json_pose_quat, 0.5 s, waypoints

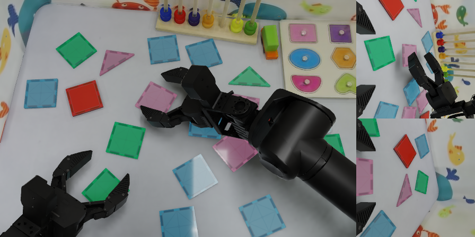R 476 132 41, 34 78 -52, 92 -40 0, 88. L 294 198 60, 76 -37 -53, -44 -90 0, 87. Camera 159 41 752, 34 4 -94, 10 -99 0
{"right": {"position": [0.476, 0.132, 0.041], "rotation": [0.268, -0.730, -0.480, -0.407], "gripper": 0.088}, "left": {"position": [0.294, 0.198, 0.060], "rotation": [0.107, 0.854, -0.196, 0.470], "gripper": 0.087}}

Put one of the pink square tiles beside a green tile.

{"right": {"position": [0.476, 0.131, 0.021], "rotation": [0.269, -0.729, -0.479, -0.407]}, "left": {"position": [0.295, 0.197, 0.060], "rotation": [0.108, 0.854, -0.195, 0.470], "gripper": 0.088}}
